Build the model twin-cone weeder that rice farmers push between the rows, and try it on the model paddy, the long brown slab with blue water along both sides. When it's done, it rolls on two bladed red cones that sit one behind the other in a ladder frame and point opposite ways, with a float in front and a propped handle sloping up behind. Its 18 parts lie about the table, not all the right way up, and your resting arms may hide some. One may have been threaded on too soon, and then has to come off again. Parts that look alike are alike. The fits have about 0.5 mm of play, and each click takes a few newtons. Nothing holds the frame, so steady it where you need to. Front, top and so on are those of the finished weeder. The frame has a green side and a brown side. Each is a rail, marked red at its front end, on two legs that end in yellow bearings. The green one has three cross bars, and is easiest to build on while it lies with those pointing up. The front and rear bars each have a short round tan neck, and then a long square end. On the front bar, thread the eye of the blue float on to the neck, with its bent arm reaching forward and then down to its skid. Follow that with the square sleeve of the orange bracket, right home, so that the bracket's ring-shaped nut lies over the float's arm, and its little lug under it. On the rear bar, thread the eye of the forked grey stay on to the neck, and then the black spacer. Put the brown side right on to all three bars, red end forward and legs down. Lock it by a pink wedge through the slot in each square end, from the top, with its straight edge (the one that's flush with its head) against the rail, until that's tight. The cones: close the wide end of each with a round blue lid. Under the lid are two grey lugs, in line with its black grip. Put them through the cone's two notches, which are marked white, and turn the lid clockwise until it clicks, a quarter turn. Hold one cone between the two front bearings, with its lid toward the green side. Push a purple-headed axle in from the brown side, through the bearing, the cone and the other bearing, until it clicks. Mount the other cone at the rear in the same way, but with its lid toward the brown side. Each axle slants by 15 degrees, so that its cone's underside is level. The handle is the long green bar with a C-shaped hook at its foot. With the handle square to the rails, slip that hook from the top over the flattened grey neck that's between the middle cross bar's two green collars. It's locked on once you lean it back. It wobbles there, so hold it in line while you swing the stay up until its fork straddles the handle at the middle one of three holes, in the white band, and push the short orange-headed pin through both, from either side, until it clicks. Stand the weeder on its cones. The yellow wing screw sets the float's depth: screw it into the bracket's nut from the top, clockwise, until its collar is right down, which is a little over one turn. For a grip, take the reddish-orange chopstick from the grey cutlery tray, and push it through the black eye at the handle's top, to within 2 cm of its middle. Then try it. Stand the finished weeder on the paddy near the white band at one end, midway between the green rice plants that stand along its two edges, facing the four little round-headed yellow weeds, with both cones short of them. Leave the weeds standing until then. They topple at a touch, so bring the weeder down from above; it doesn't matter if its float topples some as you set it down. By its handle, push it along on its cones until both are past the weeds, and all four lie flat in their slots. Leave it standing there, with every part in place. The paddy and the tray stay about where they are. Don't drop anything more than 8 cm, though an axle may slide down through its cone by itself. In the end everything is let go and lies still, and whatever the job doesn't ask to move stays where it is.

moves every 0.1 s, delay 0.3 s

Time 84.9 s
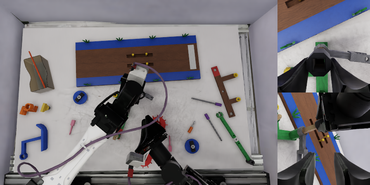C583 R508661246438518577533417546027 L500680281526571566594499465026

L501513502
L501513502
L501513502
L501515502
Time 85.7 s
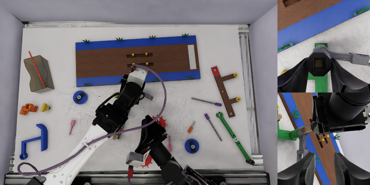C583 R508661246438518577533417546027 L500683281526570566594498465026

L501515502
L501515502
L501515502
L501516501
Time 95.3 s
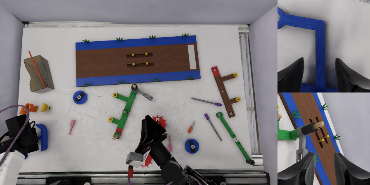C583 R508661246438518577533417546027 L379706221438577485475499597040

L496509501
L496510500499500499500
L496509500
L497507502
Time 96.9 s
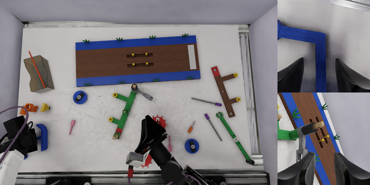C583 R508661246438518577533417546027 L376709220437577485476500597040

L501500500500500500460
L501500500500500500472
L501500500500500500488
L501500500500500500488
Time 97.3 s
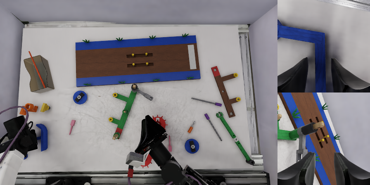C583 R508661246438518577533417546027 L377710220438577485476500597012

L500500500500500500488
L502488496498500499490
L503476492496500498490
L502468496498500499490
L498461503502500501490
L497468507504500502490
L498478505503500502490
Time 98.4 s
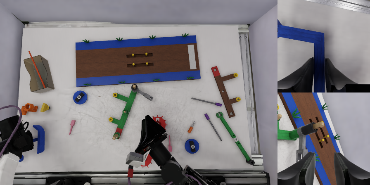C583 R508661246438518577533417546027 L377703219439577483476502597013

L497489504
L498490504
L498495502
hold
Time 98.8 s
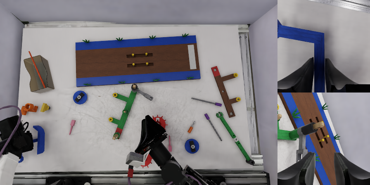C583 R508661246438518577533417546027 L377701220439577484476502597013

hold
hold
R494503482504500495500 L519501504492518490490
R487505464508501491500 L538502508485536480490
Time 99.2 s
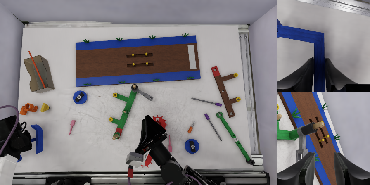C583 R508661246438518577533417546027 L377700220438577485476500597013

R482508444511499489500 L552499512482549475490
R487513436512499488500 L557495514483554473490
R496516441511502491500 L557493510485556475490
R499512447511504495500 L556491507486556476490
R494515465505509504500 L556490504488558477490
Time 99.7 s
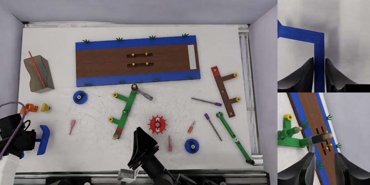C583 R499662232433516572526414544027 L385699223446584493505512599013

R487523481498513510500 L555488504489558477490
R485534496495514508500 L554487502491559478490
R486533501494513507500 L554486501493559479490
R492513502497510508500 L554485498495560480490
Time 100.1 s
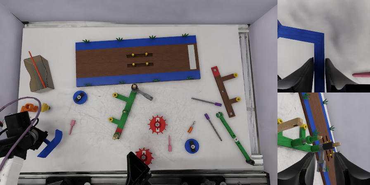C583 R492666212430512570523410538027 L402696227467594507561516577013

R497500502499507508500 L554483497497560480490
R503495503500505506500 L553482495499560480490
R505497503500504503500 L553481494501560480490
R505500503500503501500 L553480492503560479490
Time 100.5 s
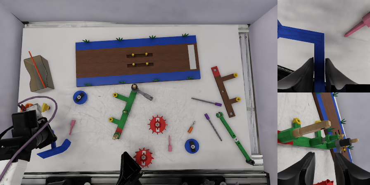C583 R487675211435514575528413540027 L416691228489599513594506533013

R505501503500503500500 L553479491505561479490
R504501502 L554477490507560478490
R503501502 L554476489509560477490
R502501501 L556475486510559476490
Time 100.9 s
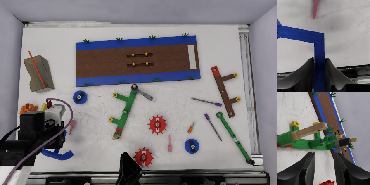C583 R488674212436512576532414540027 L429685227512598514597492479013

L556473485512559475490
L557471482513558474490
L557469480515557473490
L558466477517556471490
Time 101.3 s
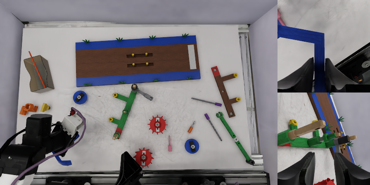C583 R488674212438512577533414539027 L442679224534594509570482431013

L558464475518555469490
L552469475516548471490
L546475476513540474490
L536491483509528479490
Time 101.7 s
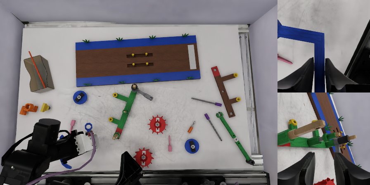C583 R488674212438512577533414539027 L456671220553585500522487403013

L528503490506520483490
L521515493502512487490
L518524494500507490490
L516524493498505491490
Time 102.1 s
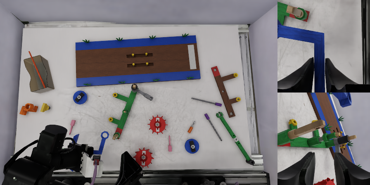C583 R488674212438512577533414539027 L464666215564577493490499401013

L515519491498504491490
L514510494498503491490
L514505494498503491490
L514501496498503492490
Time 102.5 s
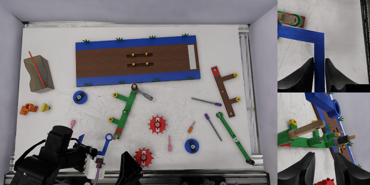C583 R488674212438512577533414539027 L465674214564576490486499401012

L513501495497503492490
L513501494496503492490
L512501494496502492490
L511501494496502493490
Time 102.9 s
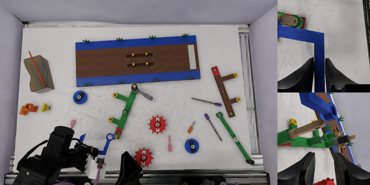C583 R488674212438512577532414539027 L466675214564576491485500401012

L509500495497502494490
L506498497498501496490
L504498498498500497490
hold
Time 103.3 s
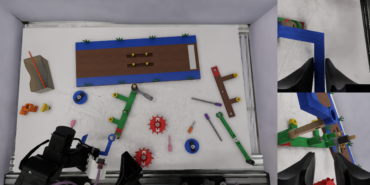C583 R488674212438512577532414539027 L467676213567573489484500401012

hold
L499501499
L498502500
L498502500
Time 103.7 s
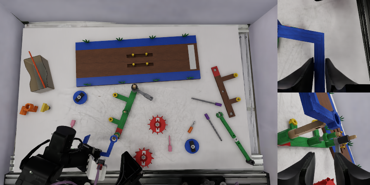C583 R488674212438512577532414539027 L469675213570570487483499401012

L498501500
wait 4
L497502501
L496503502
L496503502
L497503501
L497502500
L498502500
L498501500
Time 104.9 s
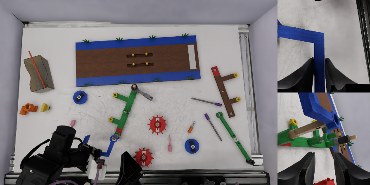C583 R488674212438512577532414539027 L469675213570570487483498401012

L498501500
L498501500
L498501500
L498501499
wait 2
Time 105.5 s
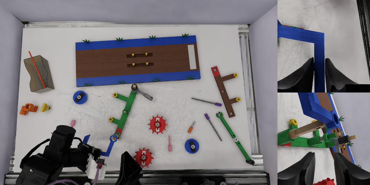C583 R488674212438512577532414539027 L469675213570570487483499401012

hold
hold
hold
L500503501
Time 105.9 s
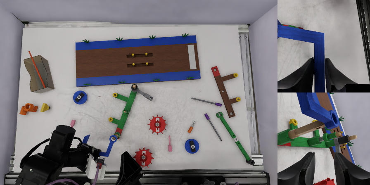C583 R488674212438512577532414539027 L468676212570571486483498402012

L501506502501500500490
L501507503
L502507504
L502507505
L501506504
L501507504
L501507504
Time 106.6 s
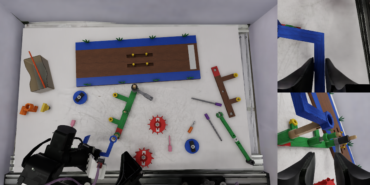C583 R488674212438512577532414539027 L468678212569571486483498402012

L501507504
L502507504
L502508504
L502508505
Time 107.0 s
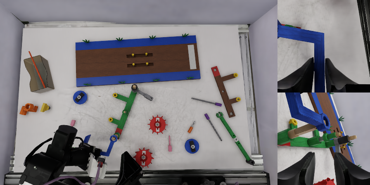C583 R488674212438512577532414539027 L468680212569571486482498402012

L502509504
L502509504
L503509504
L503508505
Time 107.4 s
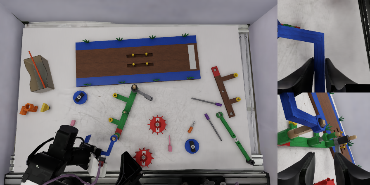C583 R488674212438512577532414539027 L468682212569571486482497402012

L503508505
L503508505
L503509505
L503509505
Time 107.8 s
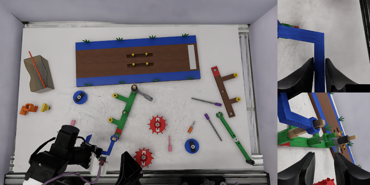C583 R488674212438512577532414539027 L468685212569571486482497402012

L503508505
L503508505
L503508505
L503508506
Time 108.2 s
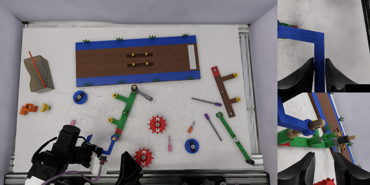C583 R488674212438512577532414539027 L468688212569571486482497402012

L503509506
L503509506503500500490
L503509506503500499490
L503508506503500499490
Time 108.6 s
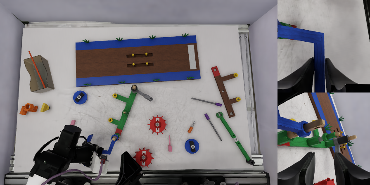C583 R488674212438512577532414539027 L468690212569571485482497402012

L503509506503500500490
L503508506
L503508506
L503509505
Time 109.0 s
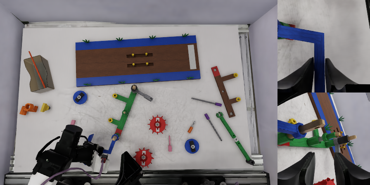C583 R488674212438512577532414539027 L468693212569571486482497402012

L503509505
L502509504
L502509504
L502509503501500500490
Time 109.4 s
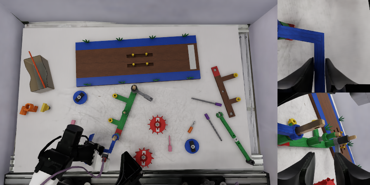C583 R488674212438512577532414539027 L468696212569571486482497402012

L502507503
L501505503
L500500500
hold
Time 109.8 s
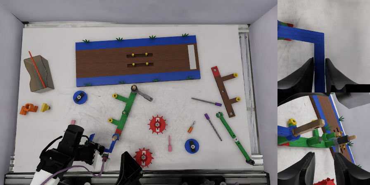C583 R488674212438512577532414539027 L468697212570570486482498402013

hold
hold
L500500500500500500514
L500500500500500500514
L500500500500500500513
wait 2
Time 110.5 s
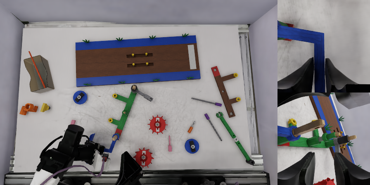C583 R488674212438512577532414539027 L468697212570570486482498402024

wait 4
L498484498499499501500
L496467496497499502500
L484460512500488509500
L475457531504478515500
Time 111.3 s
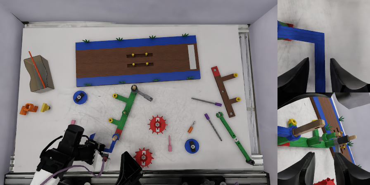C583 R488674212438512577532414539027 L468697211570570486482497402025

L454467547507461522508
L439476555507450527508
L429476556509442526511
L425471556511439524505
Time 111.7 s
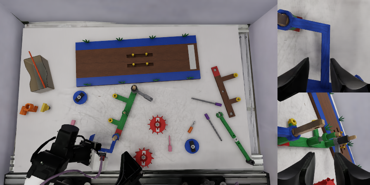C583 R488674212438512577532414539027 L463687217564577496496498400027

L423463550515437520509
L421456547518436518506
L421450541522436515509
L420444537525436514505
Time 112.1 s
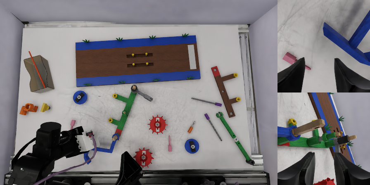C583 R488674212438512577532414539027 L443683229536589527547507412038

L421439529528436512509
L421435523530436510506
L424433516533436508509
L426431510536436506506
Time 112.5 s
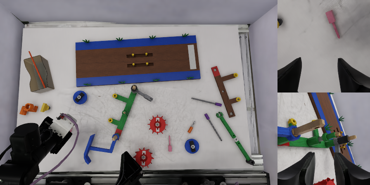C583 R488674212438512577532414539027 L424675236504588546581524447046

L438447514535437501507
L448463520535439496500
L462494534531441489500
L471519546528442483500
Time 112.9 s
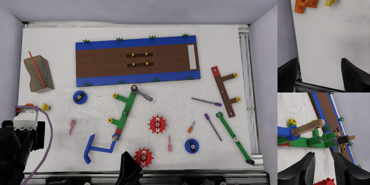C583 R488674212438512577532414539027 L402661237462575554592537512057

L477539552526443483500
L480547552527444484500
L481546546526448490500
L481544539524452493500
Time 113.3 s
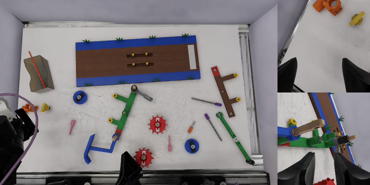C583 R488674212438512577532414539027 L394667243447574542579525556058

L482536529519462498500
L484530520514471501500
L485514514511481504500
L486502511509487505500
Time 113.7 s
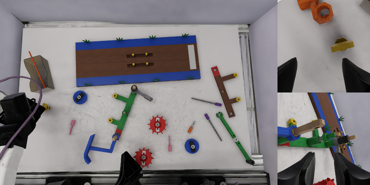C583 R488674212438512577532414539027 L391688254443579523545507589058

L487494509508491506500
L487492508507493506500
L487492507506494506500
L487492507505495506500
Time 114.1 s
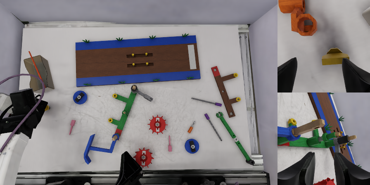C583 R488674212438512577532414539027 L391693255442579519534502594058

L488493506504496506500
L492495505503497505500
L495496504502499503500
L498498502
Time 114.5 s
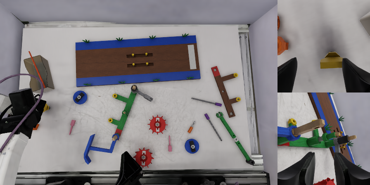C583 R488674212438512577532414539027 L389693256439577520531500595058

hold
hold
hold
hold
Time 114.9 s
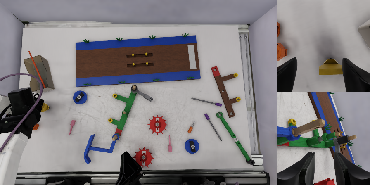C583 R488674212438512577532414539027 L387691257436574520529499596058

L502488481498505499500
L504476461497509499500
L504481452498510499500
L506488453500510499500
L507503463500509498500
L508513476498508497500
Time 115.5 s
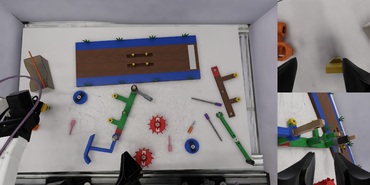C583 R488674212438512577532414539027 L387687250436573522532499595058

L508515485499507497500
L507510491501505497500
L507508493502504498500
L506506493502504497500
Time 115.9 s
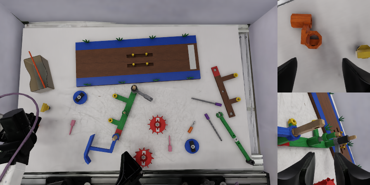C583 R488674212438512577532414539027 L387688240436573524536501593058

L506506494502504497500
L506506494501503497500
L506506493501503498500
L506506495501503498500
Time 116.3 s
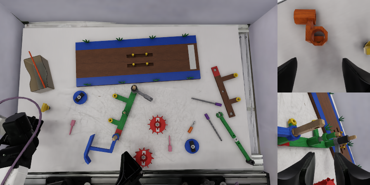C583 R488674212438512577532414539027 L388690237437573525538501593058

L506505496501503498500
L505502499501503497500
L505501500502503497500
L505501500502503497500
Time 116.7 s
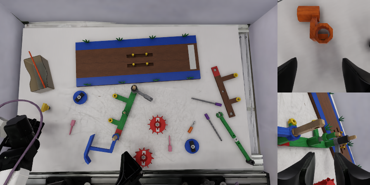C583 R488674212438512577532414539027 L388692235437574524538502593058

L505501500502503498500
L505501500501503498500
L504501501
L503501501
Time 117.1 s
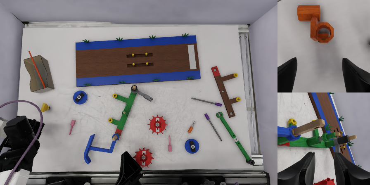C583 R488674212438512577532414539027 L389692235438574526539500592058

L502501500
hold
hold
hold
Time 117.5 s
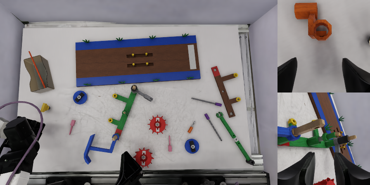C583 R488674212438512577532414539027 L390692235439574527540499591058

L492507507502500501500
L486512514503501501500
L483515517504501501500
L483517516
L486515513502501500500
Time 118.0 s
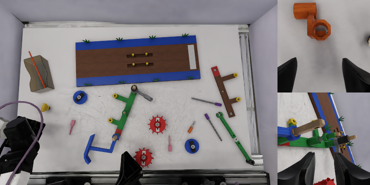C583 R488674212438512577532414539027 L389693236439574529541498591058

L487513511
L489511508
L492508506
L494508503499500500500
